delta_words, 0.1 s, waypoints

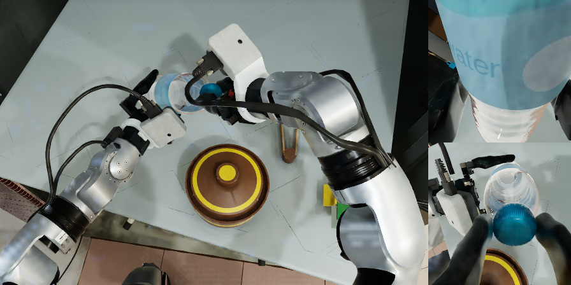R -3 471 306, -58 66 48, 71 12 70, 33. L -82 566 373, 43 14 89, 56 74 -39, 62. Camera 681, 0 90 44, 100 0 0

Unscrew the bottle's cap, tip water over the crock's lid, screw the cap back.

R right 0 tipnear 1 cw 1 tipleft 1 close 33 L right 1 up 5 away 1 tipaway 1 cw 1 close 40
